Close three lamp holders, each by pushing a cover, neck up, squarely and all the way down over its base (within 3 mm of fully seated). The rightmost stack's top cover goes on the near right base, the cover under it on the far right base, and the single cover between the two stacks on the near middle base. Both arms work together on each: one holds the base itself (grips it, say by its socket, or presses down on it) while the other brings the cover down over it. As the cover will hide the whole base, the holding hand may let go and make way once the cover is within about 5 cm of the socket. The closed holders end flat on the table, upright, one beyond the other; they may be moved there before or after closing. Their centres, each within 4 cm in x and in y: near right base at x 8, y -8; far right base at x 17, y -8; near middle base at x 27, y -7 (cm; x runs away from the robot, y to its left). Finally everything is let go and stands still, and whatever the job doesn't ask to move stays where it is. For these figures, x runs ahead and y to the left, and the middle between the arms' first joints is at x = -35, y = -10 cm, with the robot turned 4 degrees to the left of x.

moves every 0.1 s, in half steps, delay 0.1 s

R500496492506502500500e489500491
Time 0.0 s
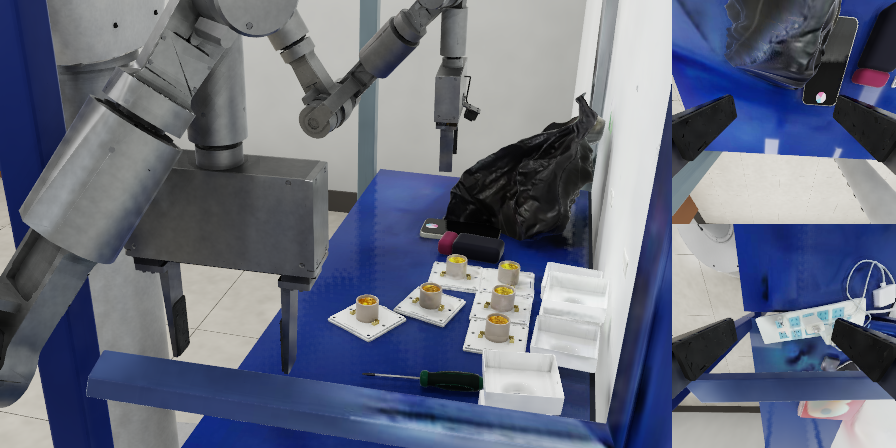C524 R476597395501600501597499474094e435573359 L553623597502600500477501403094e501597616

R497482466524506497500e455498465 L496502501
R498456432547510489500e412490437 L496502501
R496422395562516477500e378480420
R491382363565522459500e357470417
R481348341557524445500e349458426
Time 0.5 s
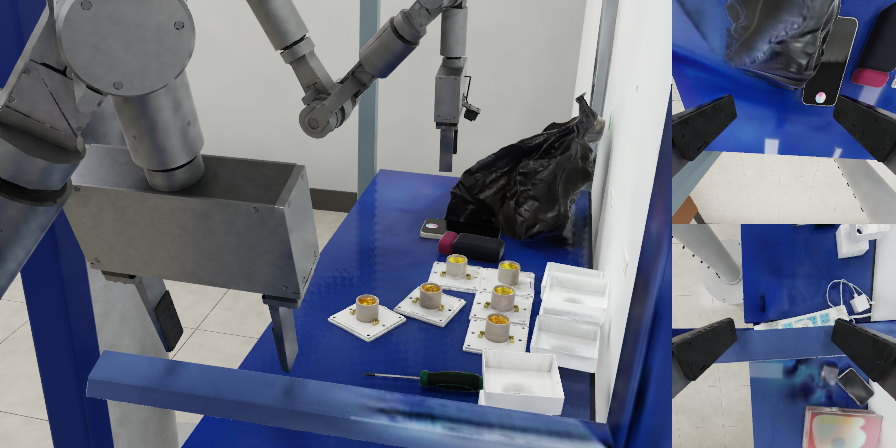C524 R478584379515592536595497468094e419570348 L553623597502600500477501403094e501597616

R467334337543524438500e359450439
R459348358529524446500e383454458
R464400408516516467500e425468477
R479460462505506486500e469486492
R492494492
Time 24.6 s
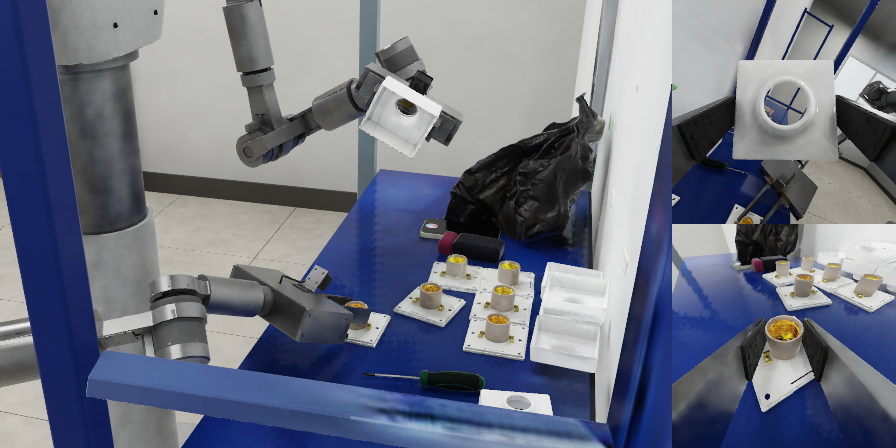C524 R508644495568542559565500424033e380623422 L521573501483486402413455521085e474615616

R501500496e499500496
hold
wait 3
L492518488510506497490e518492497
L480566466535520490490e565470495
L481620462566532482490e614440491
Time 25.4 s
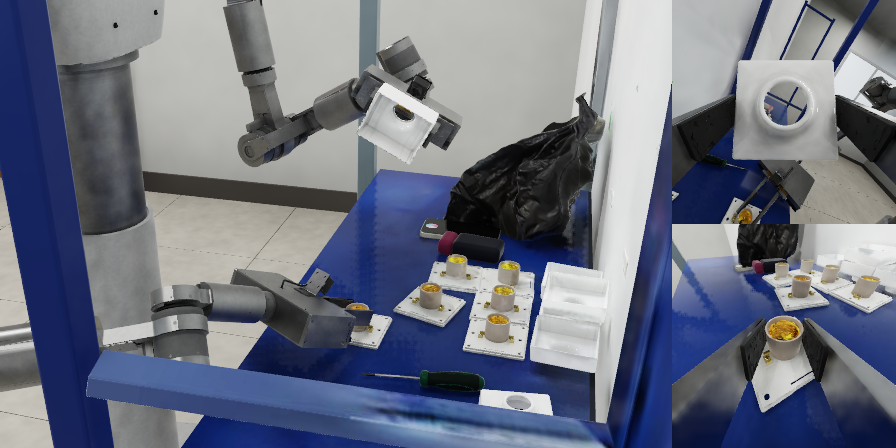C524 R508644493568541560566500425033e380623421 L519577499479493403414454522085e478613616

L505648488584530475490e634418490
L536636523582520473490e620414492
L542588532557508480490e578436495
L523532516523502492490e533472499
L507504502
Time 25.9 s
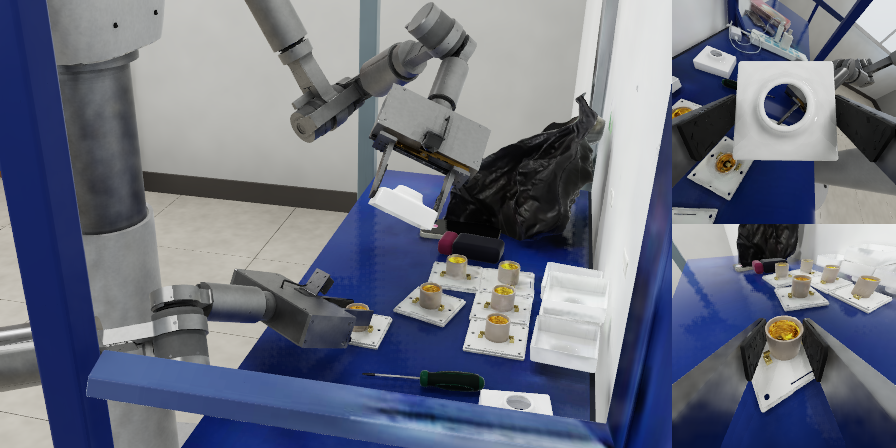C524 R508644493568541560566500425033e380623421 L523606499466552421410459511085e503597614

hold
hold
hold
L495510497503502495490e499500496
L482534488511508487490e502498483
L470564481520516476490e504496468
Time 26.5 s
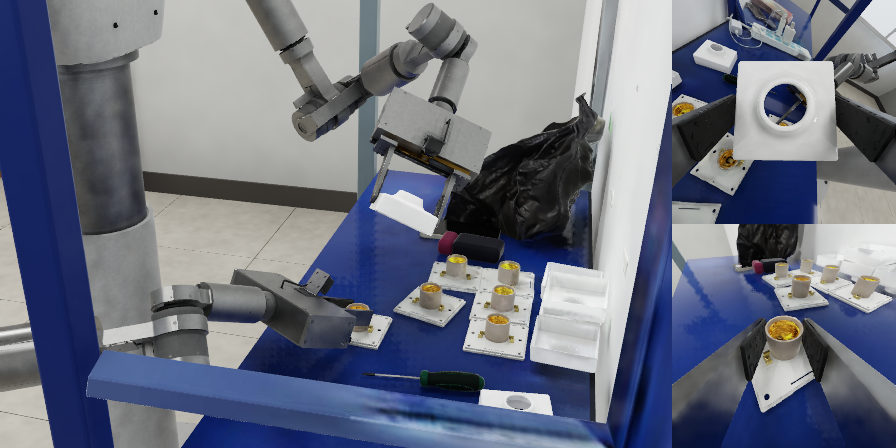C524 R508644493568541560566500425033e380623421 L522609499467556424409461511085e503596613

L462580475525524464490e502494454
L464580475528526457490e502492446
L471570477525526456490e500492446
L480556481521526457490e499490451
L489538484517520464490e499492459
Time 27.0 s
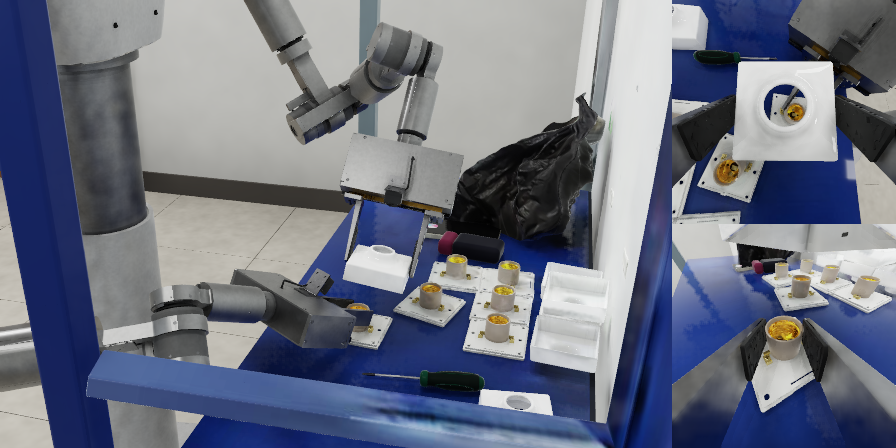C524 R508644493568541560566500425033e380623421 L514628493477581446404490526085e504594602

L495520489511512478490e499494473
L498506494504504491490e499498490
hold
hold
hold
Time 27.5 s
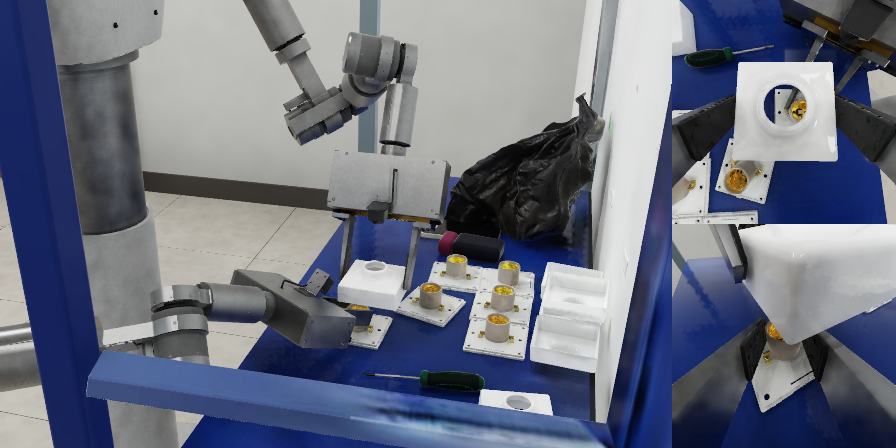C524 R508644493568541560566500425033e380623421 L513631491485587452406501533085e504593597

hold
R498500499500500500522
R496502499500500500522
R498500501500500500510
R498500501
hold
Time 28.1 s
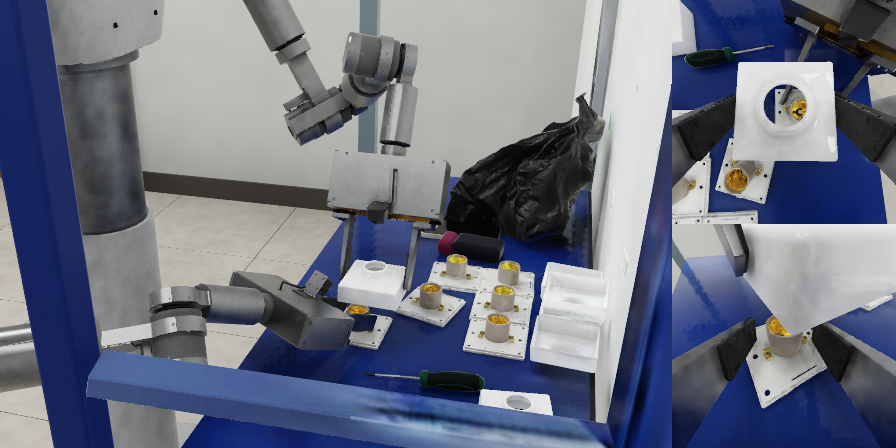C524 R508645493568542560566500425054e378623419 L513631491485587453406501533085e504593597

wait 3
R474492474e475496478
R425474430e425486440
R410474423e413482433
R450490462e455488465
R489500491
hold
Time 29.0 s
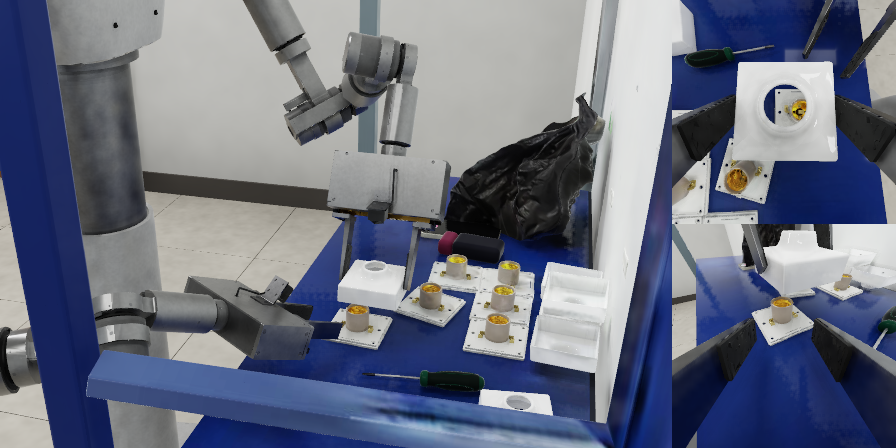C524 R495641481569542559566499425054e366620410 L513631491485587453406501533085e503593596

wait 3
L491526498507500504490e486506479
L470572496522500513490e458516439
L459578495527500513490e452516430
L472538495512502507490e473508464
L491508498
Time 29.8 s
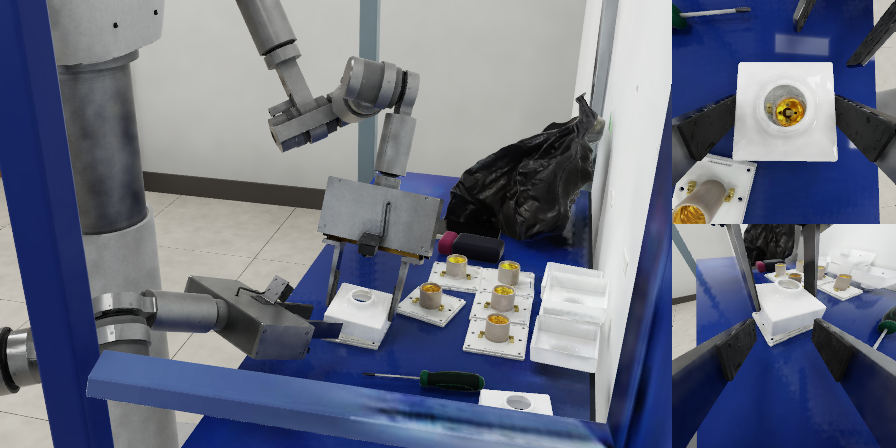C524 R495640481569542559566499425054e366620410 L507643490479591464406491532085e497596587

hold
hold
hold
R498500501500500500540 L502508501498500499490
R500500500500500500540 L503514503496500499490
R500500500500500500522 L501514504496500499490
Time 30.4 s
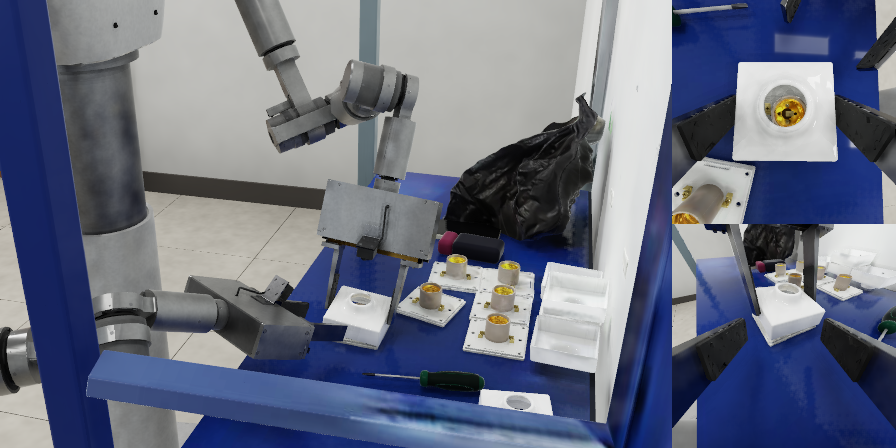C524 R495640481569542559566499425083e366620410 L507644490479591464406491533085e496596587

L498510507
L494506510498500499490
L494504510495500497490
L494504510
L496506507493498498490
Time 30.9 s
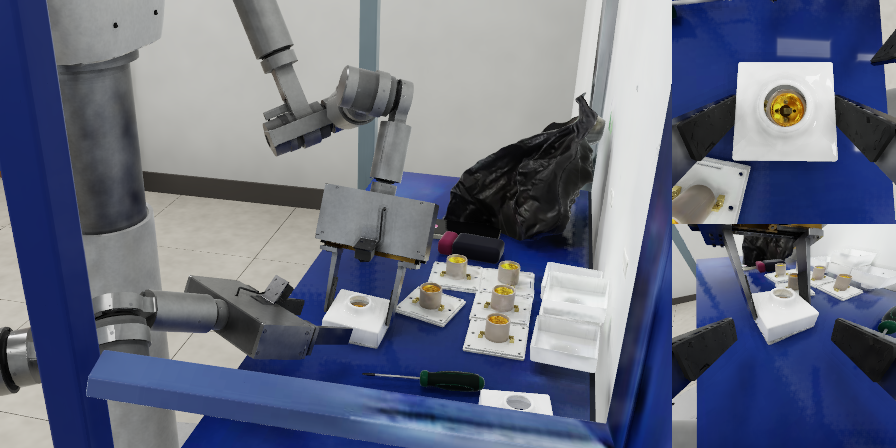C524 R495640481569542559566499425094e366620410 L507646492480590460406494533085e494600592

L499508504488500495490
L499510504488500495490
L499508504490500494490
L499508504495500497490
L499510502
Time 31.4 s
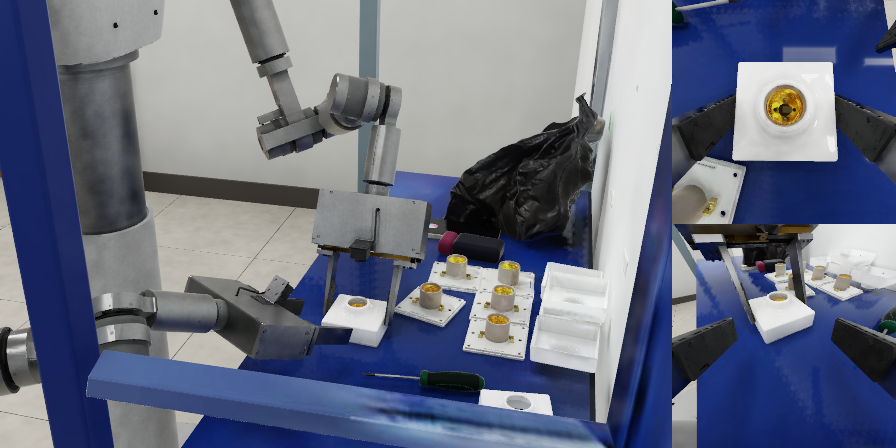C524 R495640481569542559566499425094e366620410 L507648493484587453406501533085e491604598

L499508498
L499506498e486508495
L499506498e486508494
L500500500
L500500500
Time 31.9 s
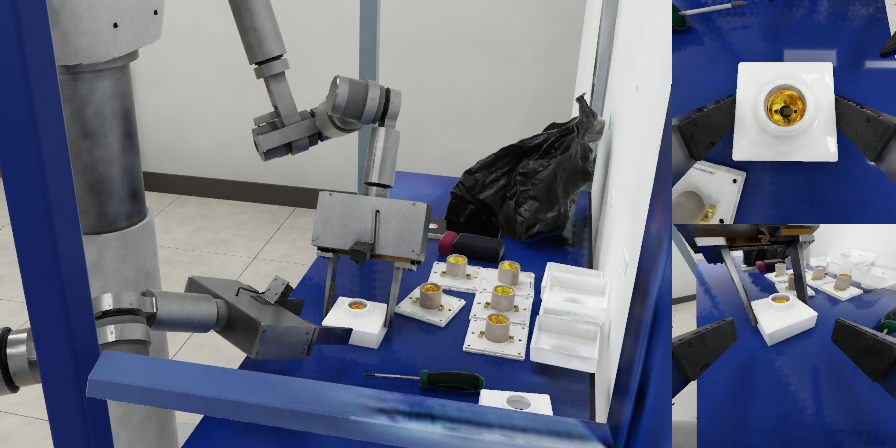C524 R495640481569542559566499425094e366620410 L507648492484586451405501532085e489605598

hold
hold
L501498502500500500514
L500494500500500500509
hold
L500498500
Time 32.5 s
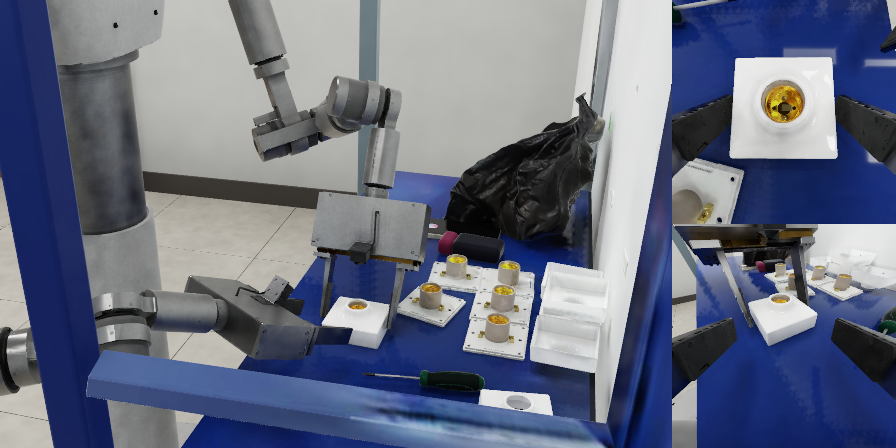C524 R495640481569542559566499425094e366620410 L507648493484586452405501533094e489605598

L499460502
L500424500
L525418510490494501460
L546428523480486501460
L556434528478482502472
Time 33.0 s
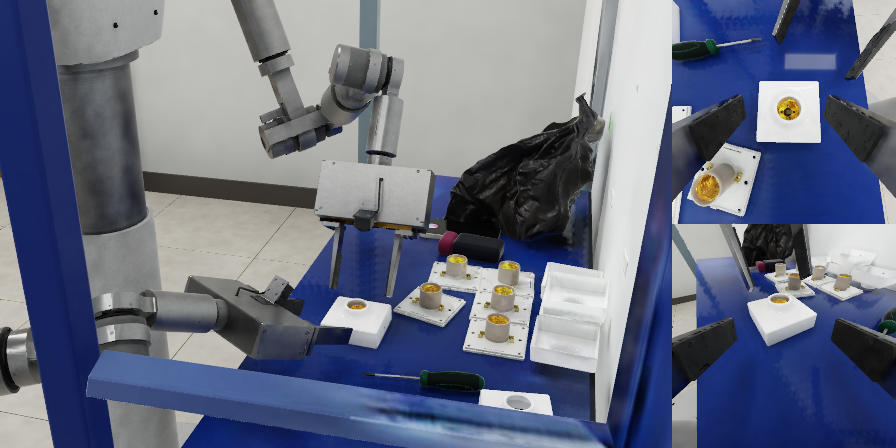C524 R495640481569542559566499425094e366620410 L510634494485584447405502530067e492603598

L555432526478484502489
L531460516488492501495
L507490504
hold
hold
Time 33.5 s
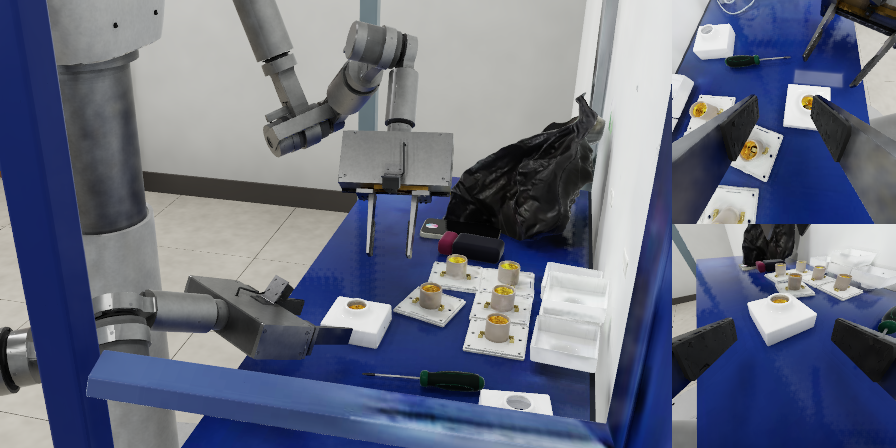C524 R495640481569542559566499425094e367620410 L518624499490577437402504521049e493604605

hold
R508494500498500499500e511502503
R531480498489498499500e541508512
R555466489480500501500e576512520
R575452471473506501500e599510527
R582446452471514502500e601506528
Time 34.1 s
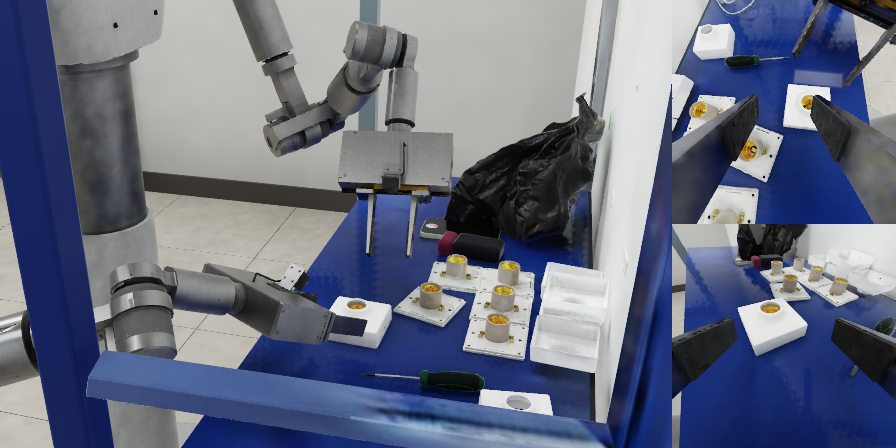C524 R502637480568549555566493425094e376621413 L518624499490577437402504521049e493604605

R572450445478518502500e590500525
R547462460485514500500e556498516
R519484485494506500500e522498506
R503496497
hold
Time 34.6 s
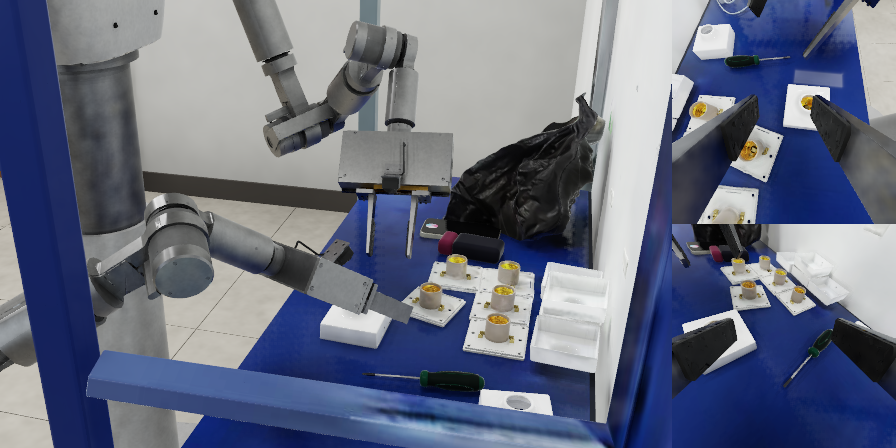C524 R515628470573556540558482420094e393622417 L518624499490577437402504521049e493604605

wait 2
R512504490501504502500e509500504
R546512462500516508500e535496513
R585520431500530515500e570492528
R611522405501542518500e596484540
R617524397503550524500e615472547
